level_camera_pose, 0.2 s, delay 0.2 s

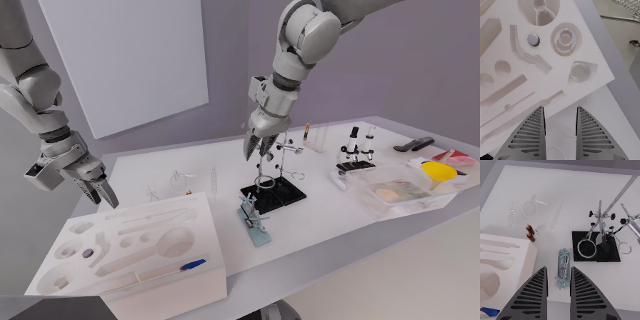R 44 274 515, -19 90 40, 89 -1 45, 44. L -426 418 465, 5 99 15, -96 1 27, 60. Base. Camera 636, 0 50 87, 100 0 0
R511568379481590540589499545044 L393604366505599515404501527060 B500500500

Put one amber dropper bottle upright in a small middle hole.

L403604373504599515402500520060
